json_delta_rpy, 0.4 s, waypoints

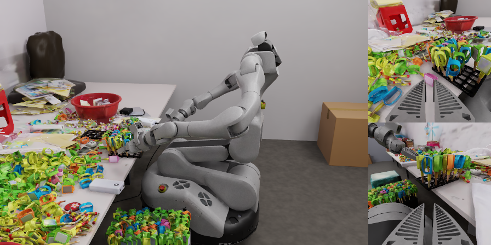R 261 22 17, 35 85 -40, 93 -38 0, 18. L 328 325 81, 77 -38 -52, -49 -86 -10, 19. Base. Camera -430 1804 829, 27 -90 -34, -96 -28 0

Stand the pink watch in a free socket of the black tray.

{"right": {"position": {"x": -0.3, "y": 0.1, "z": -0.7}, "rotation": {"roll": -0.3, "pitch": 0.0, "yaw": 0.2}, "grip": 0.17}, "left": {"position": {"x": 35.3, "y": 9.6, "z": -4.8}, "rotation": {"roll": -12.6, "pitch": 17.8, "yaw": 23.4}, "grip": 0.17}, "base": {"forward": -0.1, "left": 0.1, "turn_left": 0.0}}
